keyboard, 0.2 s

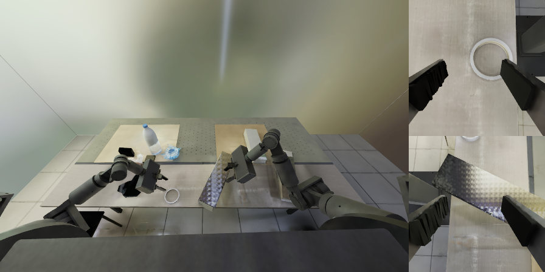R 116 664 369, -50 87 -2, -2 0 100, 62. L -254 775 371, 50 86 1, 2 0 -100, 62. Base. Camera 871, -1 70 71, 100 1 0

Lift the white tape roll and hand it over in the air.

R> x1 B 8 -2 0.0
